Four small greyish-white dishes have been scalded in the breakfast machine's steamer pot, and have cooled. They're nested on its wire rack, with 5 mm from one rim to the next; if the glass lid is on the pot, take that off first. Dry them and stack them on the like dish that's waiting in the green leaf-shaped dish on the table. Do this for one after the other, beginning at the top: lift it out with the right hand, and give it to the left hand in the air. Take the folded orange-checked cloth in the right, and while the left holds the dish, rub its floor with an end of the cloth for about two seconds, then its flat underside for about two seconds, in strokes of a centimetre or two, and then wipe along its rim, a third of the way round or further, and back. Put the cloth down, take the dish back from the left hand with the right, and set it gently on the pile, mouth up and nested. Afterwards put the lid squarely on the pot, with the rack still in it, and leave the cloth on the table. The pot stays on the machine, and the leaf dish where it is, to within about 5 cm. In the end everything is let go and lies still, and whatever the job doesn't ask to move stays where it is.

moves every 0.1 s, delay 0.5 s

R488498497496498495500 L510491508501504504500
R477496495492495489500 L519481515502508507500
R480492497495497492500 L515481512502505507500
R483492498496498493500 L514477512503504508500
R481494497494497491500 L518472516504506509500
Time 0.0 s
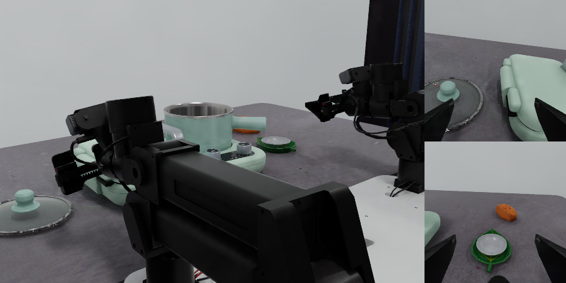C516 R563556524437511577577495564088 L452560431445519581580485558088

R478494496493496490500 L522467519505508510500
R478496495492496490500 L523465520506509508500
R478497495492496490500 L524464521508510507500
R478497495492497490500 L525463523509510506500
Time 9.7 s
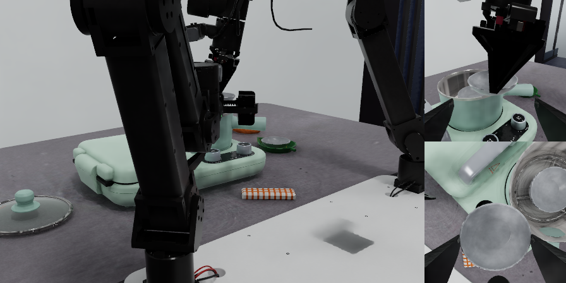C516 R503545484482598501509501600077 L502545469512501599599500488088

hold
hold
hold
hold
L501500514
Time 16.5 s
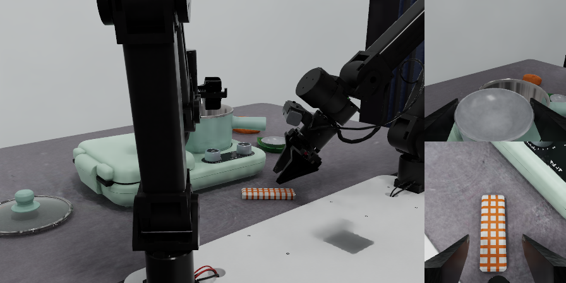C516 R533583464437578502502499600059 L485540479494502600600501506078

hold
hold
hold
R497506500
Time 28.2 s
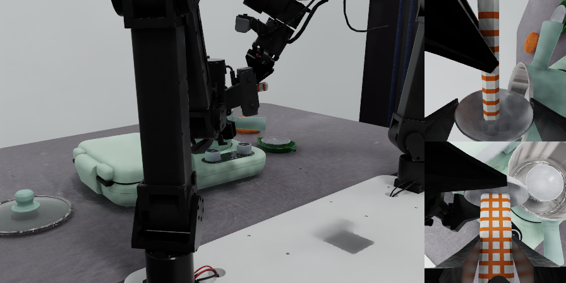C516 R516542483450587505510500600033 L503545486512502599516599496078

hold
hold
hold
R515497499 L500500500498500482490
R529494497 L500500500496500465490
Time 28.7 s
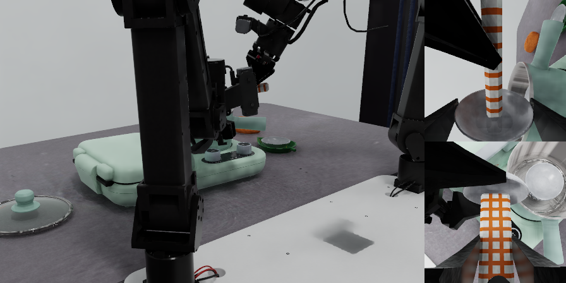C516 R516543483451587505510500600033 L503545486512502599516599497078

R530493497 L500500500496500463490
R526495497 L500500500495500455490
R525497497 L500500500494501446490
R516498498 L500500500493501440490
R506500499 L501500500493501438490
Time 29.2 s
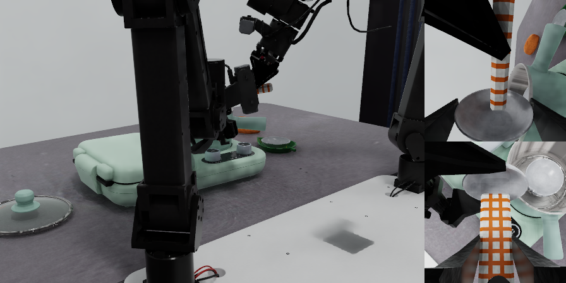C516 R520543483451587505510500600033 L503545486512502599529596495078

L502500500493501438490
L502500500493501438490
L502500500493501438490
L502499500493501438490
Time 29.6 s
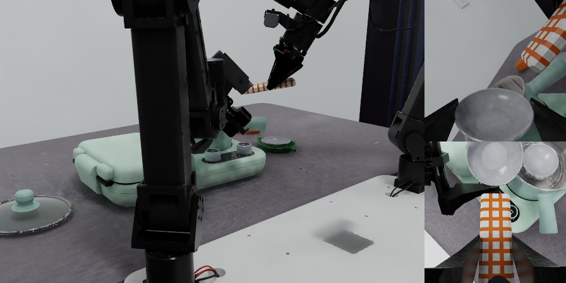C516 R530540482451587504509500600033 L503545486511501599578562491078

L502499500493501438490
L502500500493501439490
R493501500 L502500500493501439490
R486502499 L502500500493501439490
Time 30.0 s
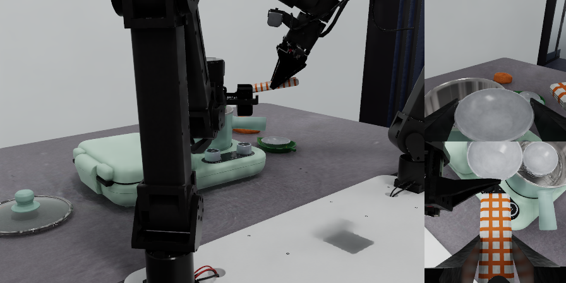C516 R531540482451587504509500600033 L503545486511501599599489490078

R480501499 L501500500493501439490
R479501499 L501500500493501439490
R480500500 L502500500496501461490
R481499500 L502501500498501484490
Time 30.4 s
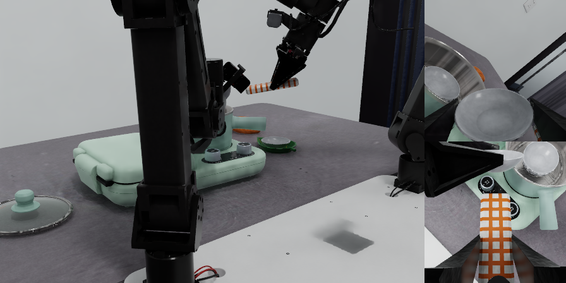C516 R531540481451587504509500600033 L503544486510502599561421495078

R486499500 L502500500500501497490
R489499500 L502500500
R494498505 L502500500
R497498509 L502500499
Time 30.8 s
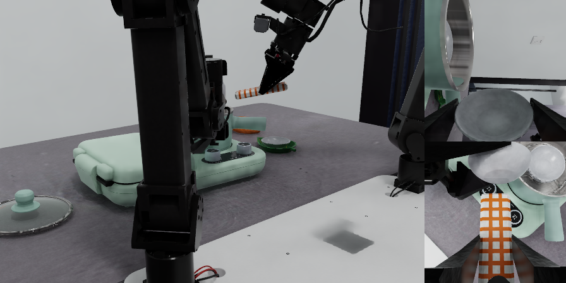C516 R525542481453588504509500600033 L503544486510502599492400503078

R498498512 L502500499
R498498513 L502500499
R497497503 L502500499
R496497494 L502500500
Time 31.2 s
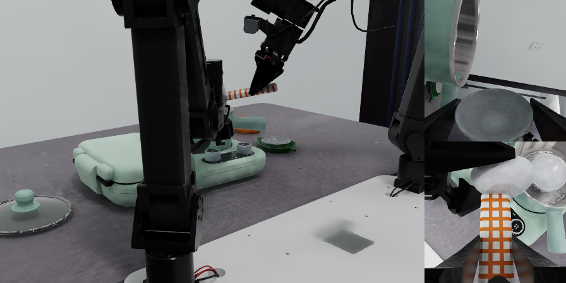C516 R520543480452588504509501600033 L503544487510502599482402504078

R496497489 L502500500
R496497488
R496498498
R497498507
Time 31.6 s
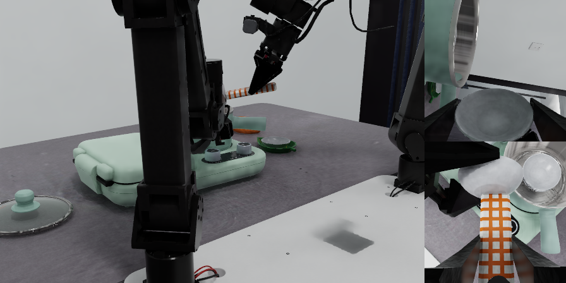C516 R520543484453588504510501599033 L503544487510502599483402503078

R497497511
R498497513
R497497504
R496497495
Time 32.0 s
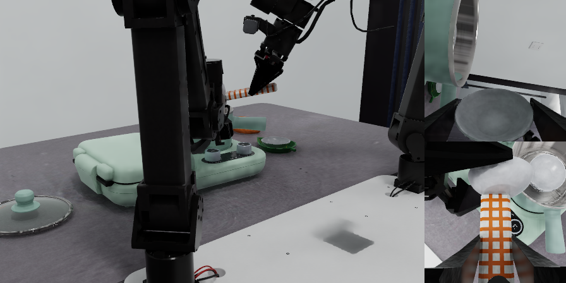C516 R520543481453588504509500600033 L503544487511502599483401503078

R495498490
R495497488
R496497498
R497498506
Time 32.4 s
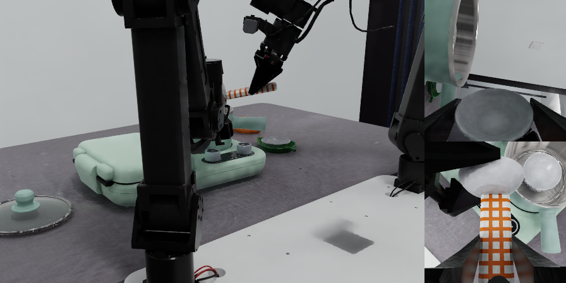C516 R521543484453588504510501599033 L503544487511502599483401503078

R497497511
R498497513
R497497504
R496497494
